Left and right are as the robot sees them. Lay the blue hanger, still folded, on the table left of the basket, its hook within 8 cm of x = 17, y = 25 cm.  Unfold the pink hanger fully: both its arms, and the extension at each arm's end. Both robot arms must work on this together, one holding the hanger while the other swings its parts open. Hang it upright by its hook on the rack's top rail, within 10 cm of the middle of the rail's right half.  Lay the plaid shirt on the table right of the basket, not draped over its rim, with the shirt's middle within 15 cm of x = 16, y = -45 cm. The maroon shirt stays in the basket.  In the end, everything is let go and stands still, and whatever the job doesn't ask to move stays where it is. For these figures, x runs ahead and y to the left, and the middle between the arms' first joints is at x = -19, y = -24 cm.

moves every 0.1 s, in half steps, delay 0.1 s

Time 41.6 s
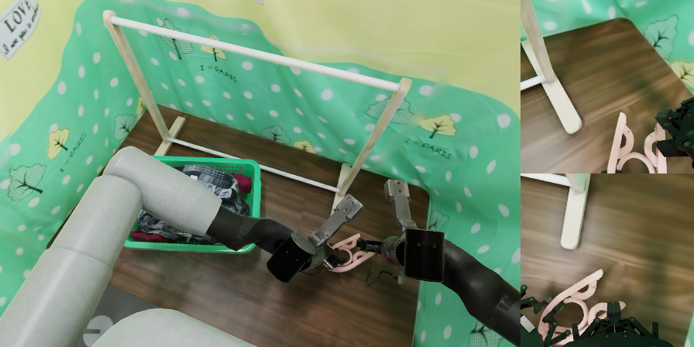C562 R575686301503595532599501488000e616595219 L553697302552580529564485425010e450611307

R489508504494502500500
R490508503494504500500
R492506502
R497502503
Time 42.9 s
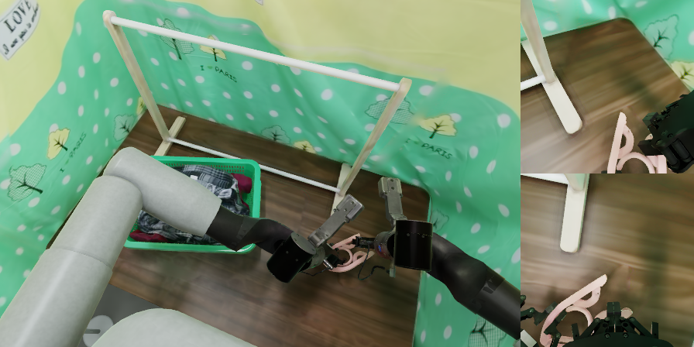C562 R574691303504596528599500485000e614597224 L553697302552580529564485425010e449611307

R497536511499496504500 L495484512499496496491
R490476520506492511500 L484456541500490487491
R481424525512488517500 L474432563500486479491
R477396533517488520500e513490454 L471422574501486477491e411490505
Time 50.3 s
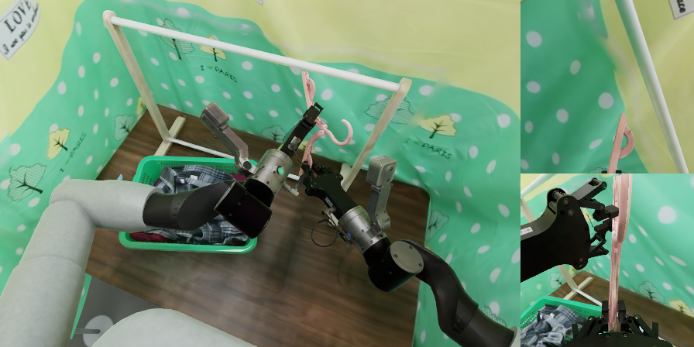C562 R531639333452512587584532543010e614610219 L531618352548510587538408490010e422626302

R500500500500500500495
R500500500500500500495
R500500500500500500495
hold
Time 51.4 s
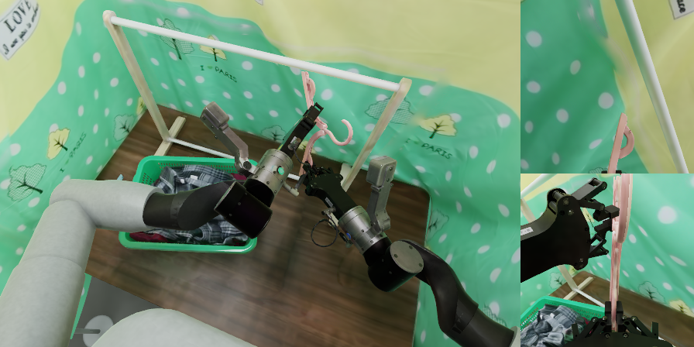C562 R531638333452509587585532543005e614611219 L531617352548510587538408490010e422626302

R507516475524510515500 L500506500
R505522475526510515500 L500506500
R501530477526510515500
R497538478524510515500
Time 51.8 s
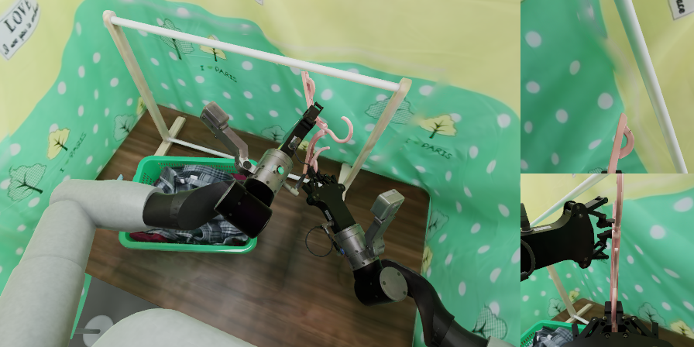C562 R533638329459488590585531543005e613617218 L531617352548510587538408490010e422626302

R495542483519510515500
R491542486514508510500 L499492503
R491540490511506507500 L499488503
R494530494504502505500e480540490 L501488502
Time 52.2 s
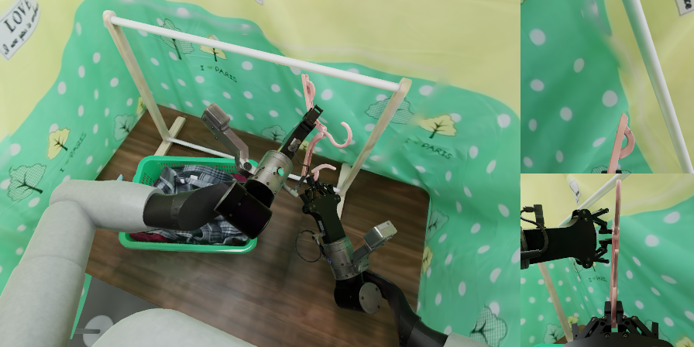C562 R533641326469466589585532542005e607629222 L531619352548512587539408491010e422626302

R495526497504502505500e478542484 L501490502
R496524495508506506500 L500496500
R493528498511506507500
R493528498511506507500
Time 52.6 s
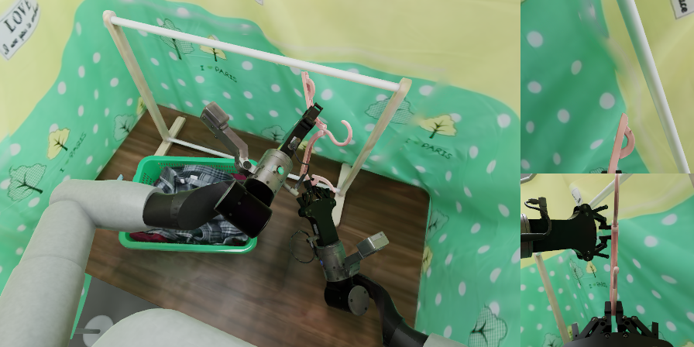C562 R532644325473458586585532542005e602637222 L530618352548511587538408490010e422626302

R496522499505504503500e475534489
R497518499e489520485
R499512498
R499510498
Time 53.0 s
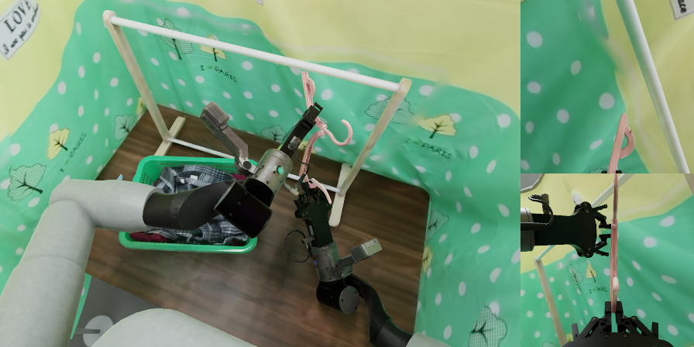C562 R531646325475453585585532542005e597642221 L530618352548510587538408490010e422626302

R499508498
R499508498
R500506500
R500504500
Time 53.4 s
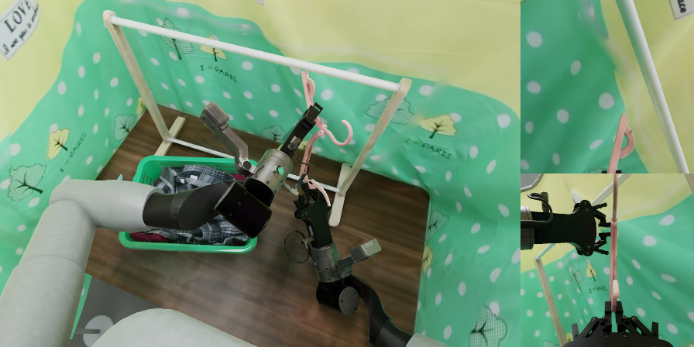C562 R531647325475454585585532542005e597642221 L530618352548510587538408490010e422626302

hold
hold
hold
hold
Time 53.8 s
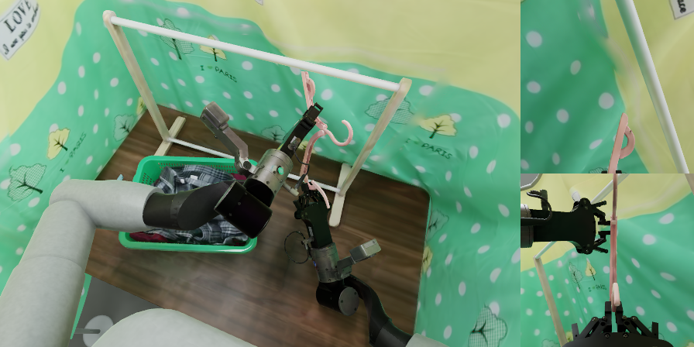C562 R531647325475454585585532542004e597643221 L531618352548510587538408490010e422626302

R500500500500500500519
R500500500500500500519
R500496500501498502514
R500496500
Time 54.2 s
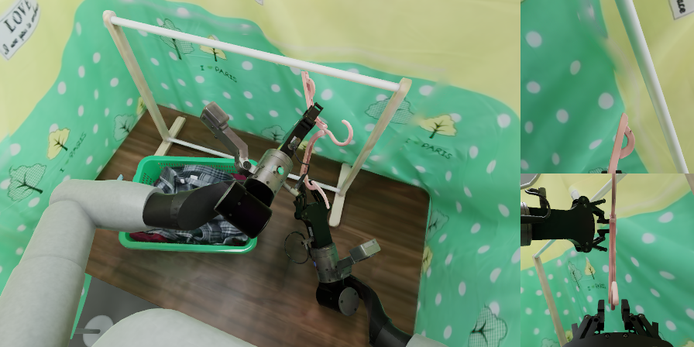C562 R531648325475455586585533542022e597643221 L531618352548510587538408490010e422626302

R500494500
R500496500
hold
R515494474497500499500
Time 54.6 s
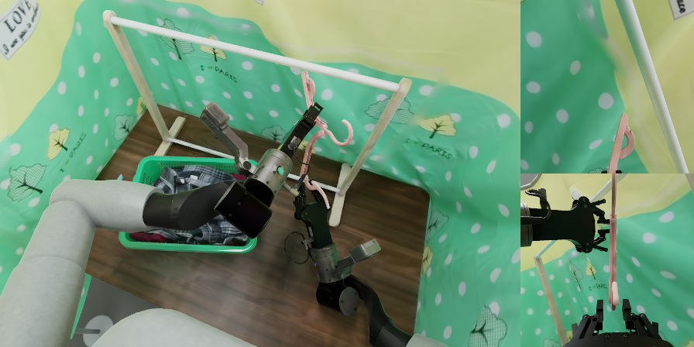C562 R531648325475455586585533542023e598642220 L531618352548510587538408490010e422626302

R530490448495498497500
R530496448495498497500
R523488465486494494500e535464440
R519476475475490489500e546440435 Le500516494
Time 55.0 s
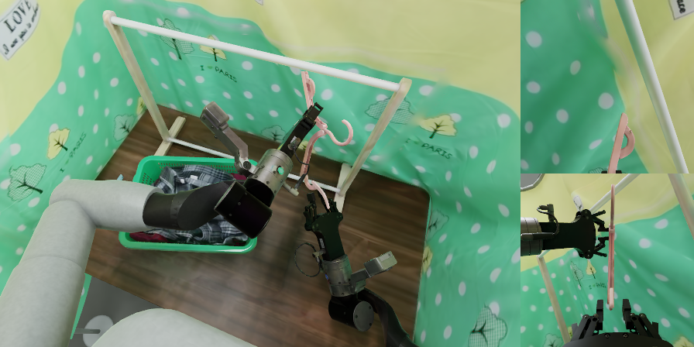C562 R536646318472459587585532542023e604636214 L531618352548510587538408490010e422626302

R524460484472490486500 Le501518491
R518456492472488486500
R511444513474488485500
R507440529472488484500
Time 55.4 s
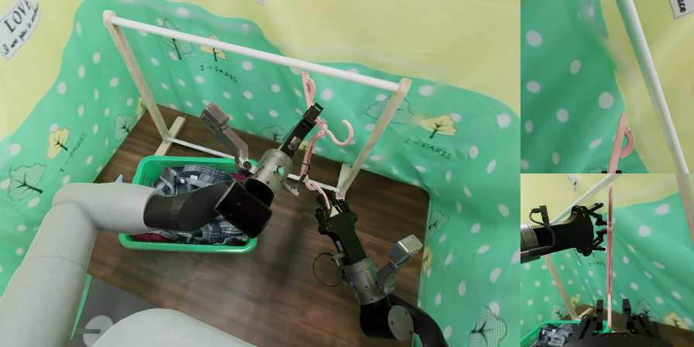C562 R540641315464479591585533542023e612622204 L531618352548510587538408490010e422628301

R515446533474488485500
R523458533476488485500
R516498503491494492500
R506526473508500499500 Le500514494
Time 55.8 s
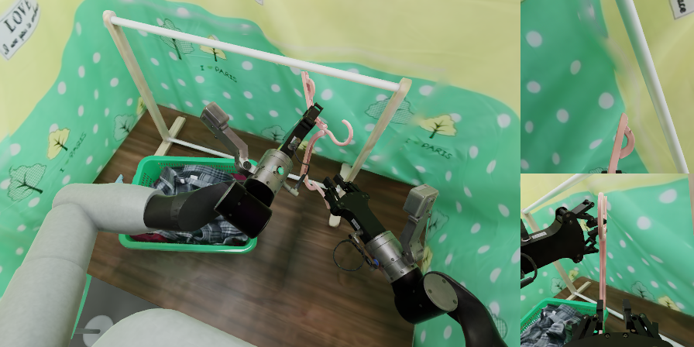C562 R543634322454504589585533542023e616610200 L531618352548510587538408490010e422628301

R499562458503502503500 Le502514493
R490570470502502506500
R483574480504502505500
R479572486504502505500
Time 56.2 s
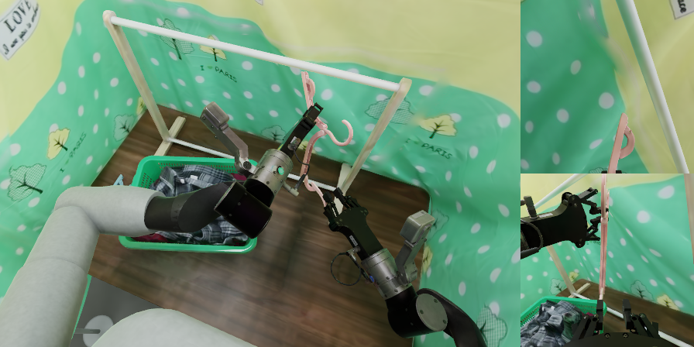C562 R542643316456498590585531543023e615613199 L531618352548510587538408490010e422630300

R473568500504504505500
R466568513504504507500
R465562515504502507500
R466552524504502505500e467568527
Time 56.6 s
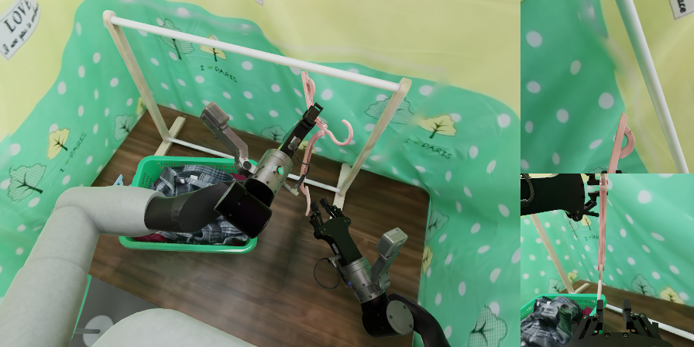C562 R537655317458492590585532542023e611624205 L531618352548510587538408490010e422630300

R465544534506502504500e461568529
R470532537506502504500
R471524534506502504500
R483510520
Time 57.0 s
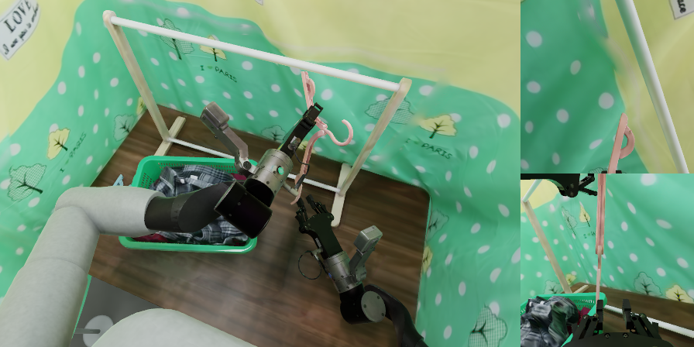C562 R531663323460487591585532542023e605635211 L531618352548510587538408490010e422630300

R494504506
R518480492505504496500 L502502499499502492491
R539458483510506491500 L502506499499504484491
R550450480511508490500 L499512503496502482491e493542473
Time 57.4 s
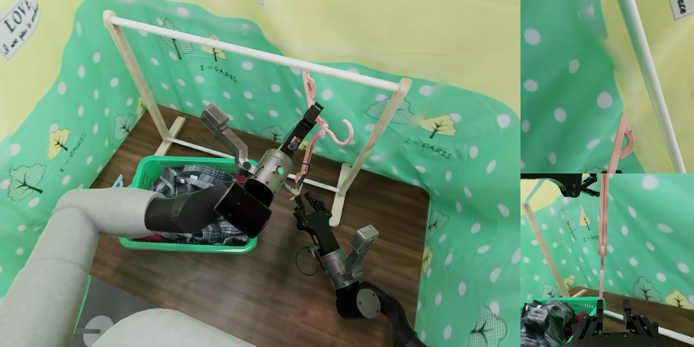C562 R532661324461484591586529542023e604636212 L531617352550508586534406489010e422631299

R532468488507504496500 L495510504497500490491e498532480
R524464488508504493500 L499508503498500488491
R529448485513506489500 L499504503498502482491
R537436484515506489500 L499514503496502480491
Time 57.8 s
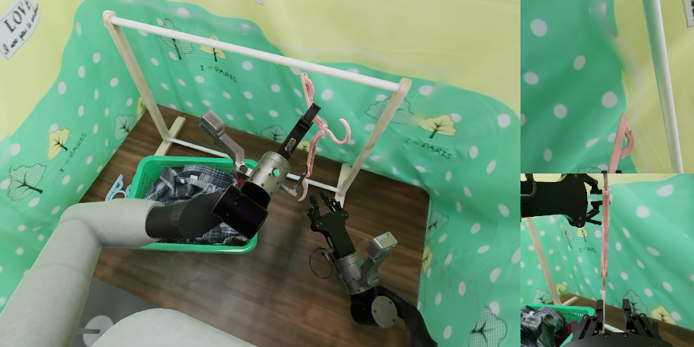C562 R538655321463481591589521540023e608631208 L531618352551504586525404489010e421637295

R522460491508504493500 L497510503498500488491
R515456495510504493500 L499510503498502488491
R513438494515504487500 L499506503498502480491e503542463
R518426496519504486500 L499514503495502478491e504548455
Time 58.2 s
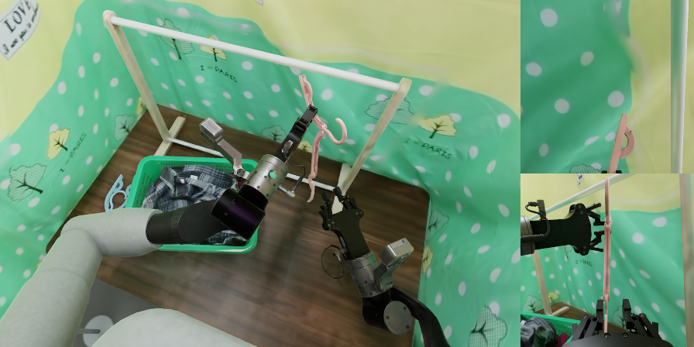C562 R544643318465475590592510538023e611626204 L531619353553498585511401490010e421643290

R510454497510502493500e503492484 L499514503496502487491
R499456504511502490500e499500492 L497512503497502484491
R492446507517502486500 L499508503497502478491
R495440510517502488500 L499516503496502480491
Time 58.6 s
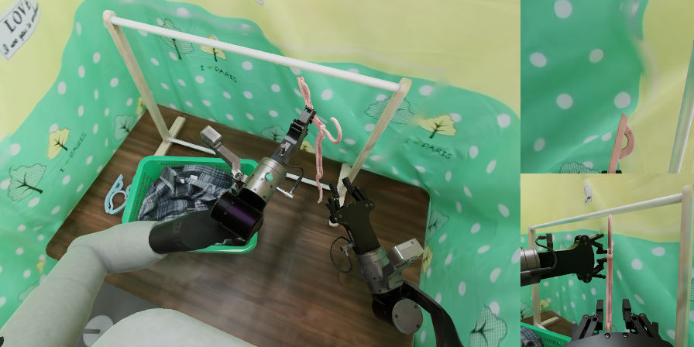C562 R545632319464469588593497537023e612623202 L531621353554492584497400492010e421650284

R496460508510502493500 L499510503498502488491
R490470509508500493500 L499510503498500488491
R485470511508500493500 L499506503498500488491
R487470511508500493500 L501510502497502490491
